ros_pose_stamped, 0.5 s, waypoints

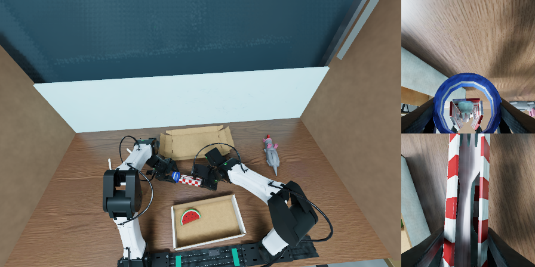R 293 -12 104, 14 49 -86, 95 -30 -1, 36. L 336 120 103, -21 -59 -78, 95 -30 -3, 52. Camera -45 9 872, 65 -4 -76, -8 -100 -2
right_pose: {position: {x: 0.2929, y: -0.0117, z: 0.1039}, orientation: {x: -0.779, y: -0.568, z: -0.212, w: 0.163}}
right_gripper: {position: 0.0358}
left_pose: {position: {x: 0.3356, y: 0.1196, z: 0.1029}, orientation: {x: 0.757, y: 0.563, z: -0.275, w: 0.186}}
left_gripper: {position: 0.0519}

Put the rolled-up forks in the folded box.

right_pose: {position: {x: 0.2928, y: -0.0117, z: 0.1040}, orientation: {x: -0.779, y: -0.568, z: -0.211, w: 0.163}}
right_gripper: {position: 0.0000}
left_pose: {position: {x: 0.3290, y: 0.1065, z: 0.1050}, orientation: {x: 0.767, y: 0.549, z: -0.280, w: 0.179}}
left_gripper: {position: 0.0105}
